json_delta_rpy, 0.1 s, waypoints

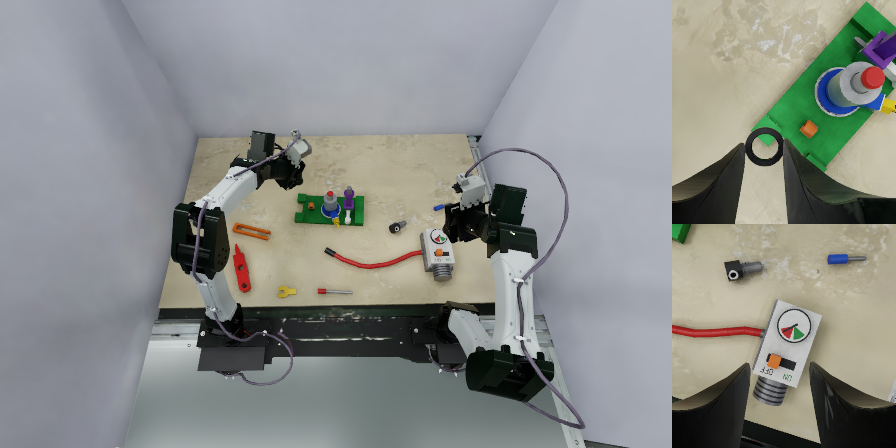R 239 -307 215, 68 24 -70, 34 -94 1, 45. L 457 129 144, 48 -59 -65, -81 -59 -6, 30. Camera -163 8 966, 48 0 -88, -1 -100 -1

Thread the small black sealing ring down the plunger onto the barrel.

{"right": {"position": {"x": 0.4, "y": 0.5, "z": 0.3}, "rotation": {"roll": 0.2, "pitch": 0.3, "yaw": -0.3}}, "left": {"position": {"x": -18.9, "y": -46.8, "z": 14.9}, "rotation": {"roll": 0.4, "pitch": 1.3, "yaw": -7.5}, "grip": 0.26}}
